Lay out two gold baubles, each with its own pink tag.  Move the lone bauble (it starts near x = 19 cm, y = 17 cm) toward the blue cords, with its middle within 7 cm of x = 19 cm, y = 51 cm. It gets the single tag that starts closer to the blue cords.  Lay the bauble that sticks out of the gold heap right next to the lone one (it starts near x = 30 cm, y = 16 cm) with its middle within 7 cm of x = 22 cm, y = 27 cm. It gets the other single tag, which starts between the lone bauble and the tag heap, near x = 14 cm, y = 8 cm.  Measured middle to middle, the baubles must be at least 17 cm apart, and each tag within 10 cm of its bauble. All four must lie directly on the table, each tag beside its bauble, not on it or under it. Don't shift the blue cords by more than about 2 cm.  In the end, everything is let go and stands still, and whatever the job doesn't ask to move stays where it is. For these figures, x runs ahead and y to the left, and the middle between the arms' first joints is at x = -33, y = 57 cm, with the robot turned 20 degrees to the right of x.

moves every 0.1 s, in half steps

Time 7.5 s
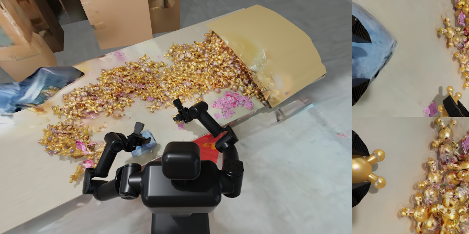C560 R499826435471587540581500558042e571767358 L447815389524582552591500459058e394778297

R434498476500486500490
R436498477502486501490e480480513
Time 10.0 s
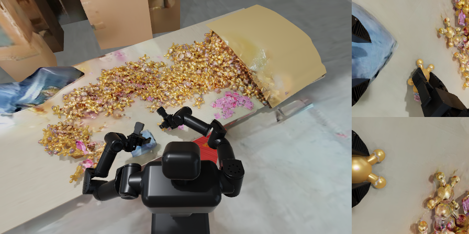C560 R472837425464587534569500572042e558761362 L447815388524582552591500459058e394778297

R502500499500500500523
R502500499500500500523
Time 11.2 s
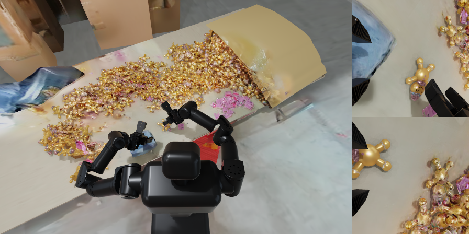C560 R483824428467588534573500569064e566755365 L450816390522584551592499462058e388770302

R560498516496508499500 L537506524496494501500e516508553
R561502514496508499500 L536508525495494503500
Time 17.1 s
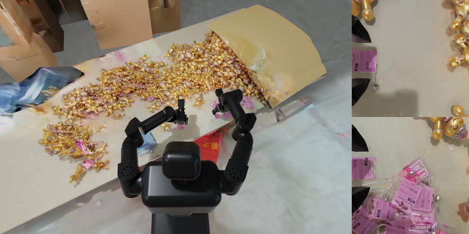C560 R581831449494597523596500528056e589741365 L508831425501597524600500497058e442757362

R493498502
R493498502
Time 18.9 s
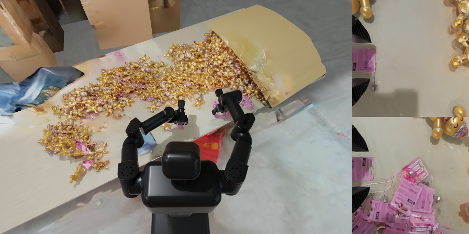C560 R580833450493597523596500527056e587742365 L509833425501597524600499497058e443758362

R498514499 L501516498e503488505
R498514501 L495512503
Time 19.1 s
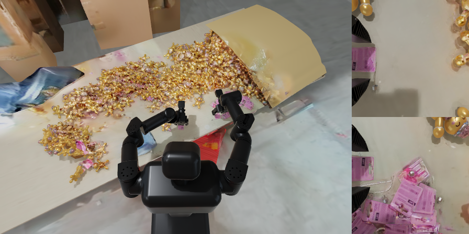C560 R580834450493597523596500527056e587743365 L509835424501597524600500497058e443757362

R496514501 L497512503
R496514499 L499512502
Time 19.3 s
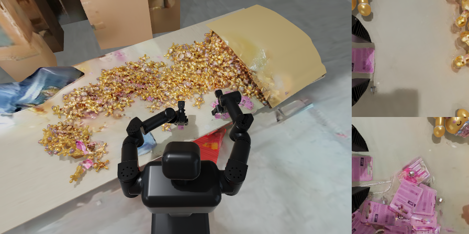C560 R580836450493597523596500527056e586743365 L509835425501597524600500497058e443757362

R498514499 L500514500
R498516499 L499518498
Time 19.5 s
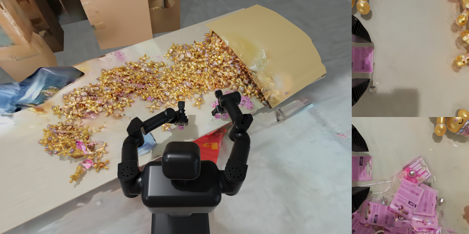C560 R580837450493597523596500527056e585744365 L509837425501597524600500497058e444757362

R496514499 L499516498
R496512499 L501514498
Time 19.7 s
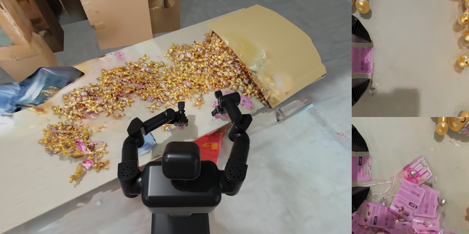C560 R580838450493597523596500527056e584744365 L509838425501597524600500497058e444757362

R496510501 L500514500
R496512499 L498514499
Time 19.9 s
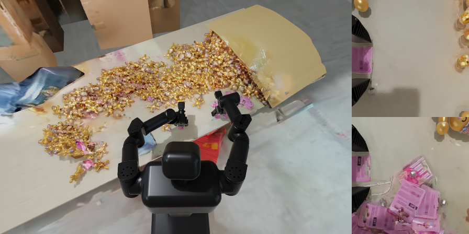C560 R580839450493597523596500527056e584745366 L509839425501597524600500497058e444758362

R498514499 L499514498
R498514499 L501514498
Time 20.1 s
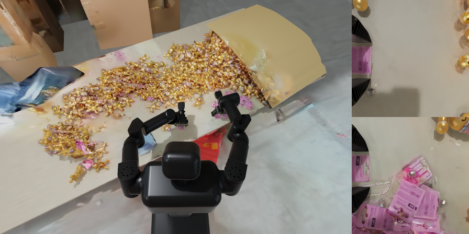C560 R580839451493597524596501527057e583745366 L509839425501597525600500497058e445758362

R500500500 L500500500
R500500500 L500500500
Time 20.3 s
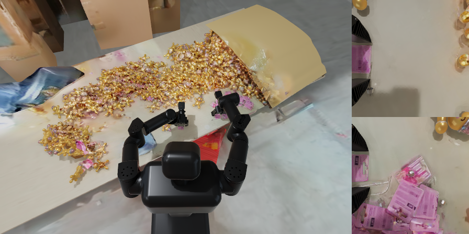C560 R580839451493597523596501527057e582745366 L509839425501597524600499497058e445758362

hold
R500500500
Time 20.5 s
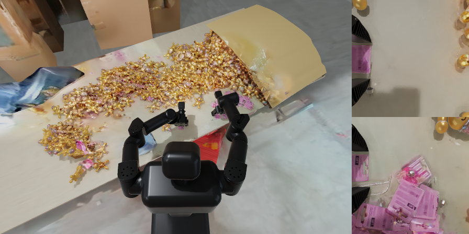C560 R580839451493597523596501527057e581745366 L509839425501597524600500497058e445758362

R498498499
hold
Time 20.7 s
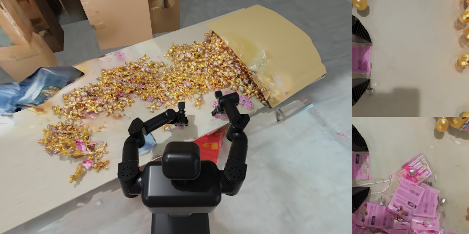C560 R581839451494597523596500527057e581745366 L509839425501597524600500497058e445758362

R494498500
R494498500e514502496
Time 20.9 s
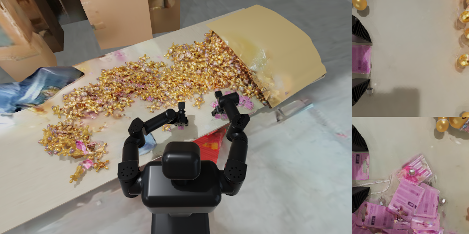C560 R581839451494597523596500527056e582745366 L509839425501597524600500497058e445758362

R494498500501500502477e514502496 L500502500500500500475
R490500499501500504477e514500496 L500502500500500500475
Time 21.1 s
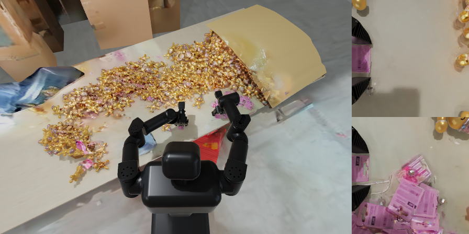C560 R581839451493597524596501527047e583745366 L509839426501597525600500497049e445757362

R496502499502500501483 L499502498500500500480
R499504498500500500492 L497504497500500500489
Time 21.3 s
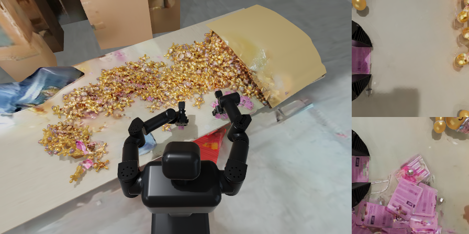C560 R581839451493597524596500526042e583745366 L509839426501597525600499497044e445757362

R497504497498498501492 L497502497500500500489
R497504497498500499492 L497504497500500500489
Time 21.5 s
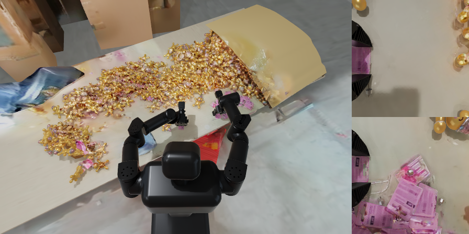C560 R581839451493597524596501527042e583745366 L509839426501597525600499497044e445757362

R497492497 L497490497
R497480497 L499478498
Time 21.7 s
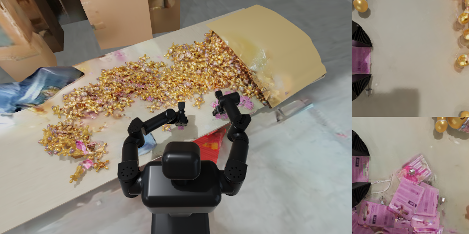C560 R581838450494597523597500526042e583744366 L509838425501597524600500497044e444757362

R496460501 L502460501
R493448504 L503448503
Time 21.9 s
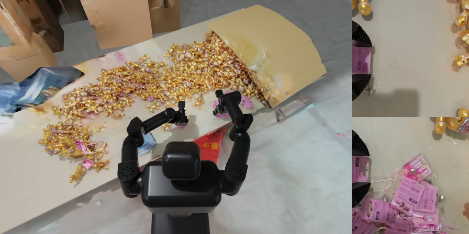C560 R581834450494597523597500526042e586743365 L509834425501597524600500497044e443756362

R492464506 L501464504
R491486503 L501486502
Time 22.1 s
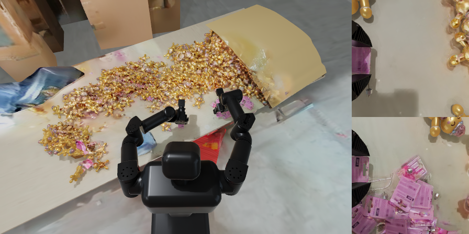C560 R581831450494597523597500526042e587741365 L509831425501597525600500497044e443755363

R492498500
R494498500
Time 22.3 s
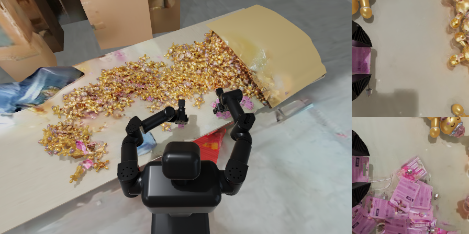C560 R581831451494597524597500526042e587741365 L509831425501597525600500496044e442755363

R494500500
R494500500
R494500500
R496500501
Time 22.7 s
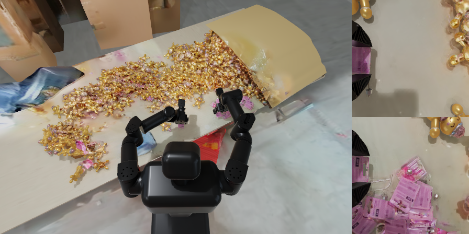C560 R581831451493597524596500526042e587741365 L509831425501597525600500496044e442755363

R496500501
hold
